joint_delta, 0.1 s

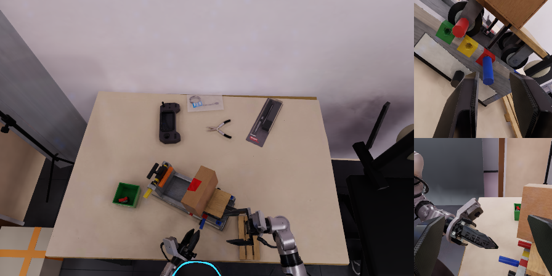R joints -29 -55 5 -4 64 15 80, 227 -80 220, -12 99 10, 99 13 -5, 78. L joints 10 30 -38 -38 -53 -8 19, 227 34 94, 89 -43 -11, -23 -65 72, 29. Camera 67 -24 1099, 48 3 -88, 5 -100 -1

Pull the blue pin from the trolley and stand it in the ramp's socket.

R500500500500500500500499 L513498490511479498486499
